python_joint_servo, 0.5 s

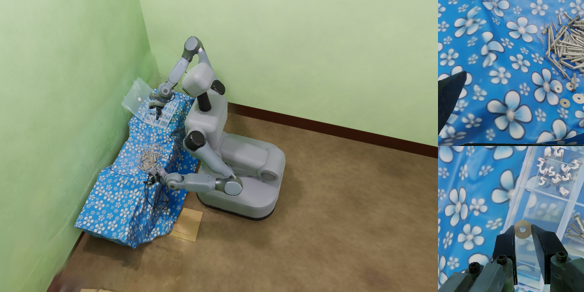R joints -118 -47 69 119 141 -25 34, 443 -143 124, 30 15 -94, 38 -92 -2, 17. L joints 121 -71 -73 -136 -25 29 32, 303 335 119, 79 -21 -57, -28 -96 -3, 101. Camera -427 1140 1839, 17 -56 -81, -96 -29 0
right.servo_j([-2.060, -0.818, 1.199, 2.077, 2.465, -0.428, 0.590])
right.gripper.move(0.017)
left.servo_j([2.111, -1.246, -1.268, -2.373, -0.435, 0.498, 0.566])
left.gripper.move(0.101)

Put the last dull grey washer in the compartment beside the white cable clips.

right.servo_j([-2.015, -0.809, 1.125, 1.973, 2.512, -0.438, 0.568])
right.gripper.move(0.013)
